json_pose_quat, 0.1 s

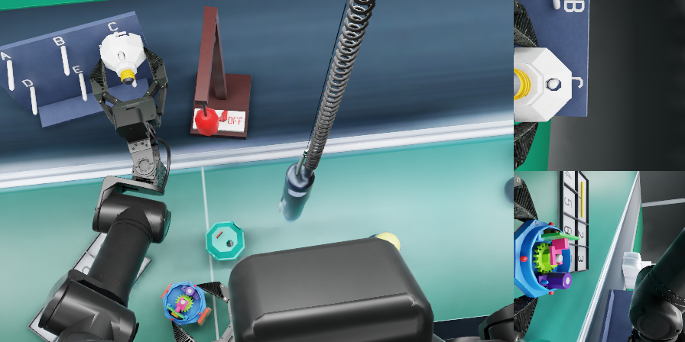R 166 187 47, 62 74 -26, 77 -64 0, 79. L 644 250 202, 99 14 6, 14 -99 2, 80. Camera 69 50 1217, 29 -3 -96, -11 -99 0
{"right": {"position": [0.166, 0.187, 0.047], "rotation": [0.255, -0.719, -0.337, -0.552], "gripper": 0.079}, "left": {"position": [0.644, 0.250, 0.202], "rotation": [0.045, -0.683, -0.056, -0.727], "gripper": 0.080}}

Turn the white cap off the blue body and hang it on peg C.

{"right": {"gripper": 0.066}, "left": {"position": [0.649, 0.251, 0.201], "rotation": [0.046, -0.682, -0.056, -0.728], "gripper": 0.066}}
